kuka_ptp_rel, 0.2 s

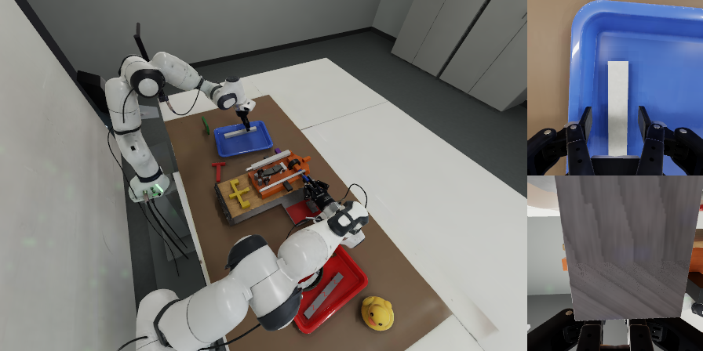R joints -7 50 17 -82 82 100 50, 686 -69 134, -5 100 1, -100 -5 1, 21. L joints 5 14 -1 -121 -3 146 15, 614 508 41, 16 2 -99, -8 -100 -3, 55. Camera 245 -528 951, 26 55 -79, 90 -43 0

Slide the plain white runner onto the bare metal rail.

R: GRIP(0.0)
L: PTP_REL {A1 0.18, A2 0.69, A3 -0.14, A4 0.17, A5 -0.21, A6 0.19, A7 0.21}
L: GRIP(55.2)
